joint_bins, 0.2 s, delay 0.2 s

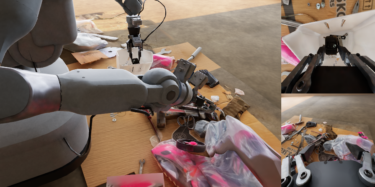R joints -95 54 39 107 28 -20 -14, 417 -326 220, 78 24 -59, 28 -96 -2, 101. L joints -8 -44 89 -75 -21 10 40, 428 261 92, -3 -17 -98, -99 16 0, 40. Camera -64 -801 718, 36 72 -59, 90 -44 1

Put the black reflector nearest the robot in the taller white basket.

128 128 128 128 128 128 128 255 131 126 128 132 128 127 127 0
